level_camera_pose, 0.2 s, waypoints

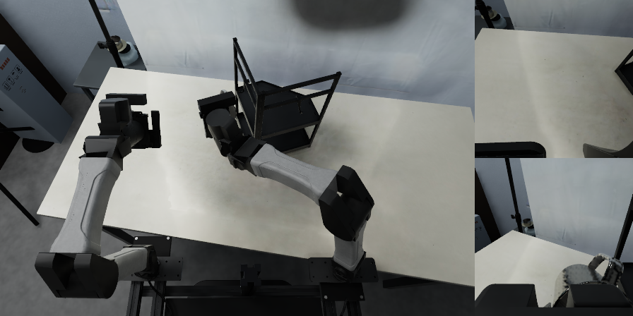R -95 699 506, -37 25 90, 93 6 37, 4. L -280 704 437, 2 68 73, 100 0 -3, 73. Camera 952, -1 89 46, 100 2 0
R476675376463525590593506537004 L430676359502568573600500497073

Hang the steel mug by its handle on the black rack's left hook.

R479672377464523590593507536000
